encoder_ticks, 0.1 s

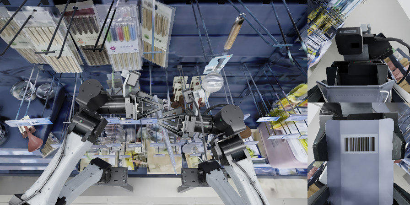R joints 20 35 45 -3 -64 57, 118 -26 1221, 10 99 5, 64 -2 -77, 62. L joints -26 52 57 -1 64 -53, 153 -12 1250, 0 -100 3, -66 2 75, 62. Camera -102 -6 1707, 49 1 -87, 1 -100 -1
2275,2441,2559,2018,1316,2696,62,1753,2636,2694,2042,2776,1450,62

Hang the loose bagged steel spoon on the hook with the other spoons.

2274,2443,2565,2016,1315,2690,93,1754,2637,2693,2035,2778,1451,58
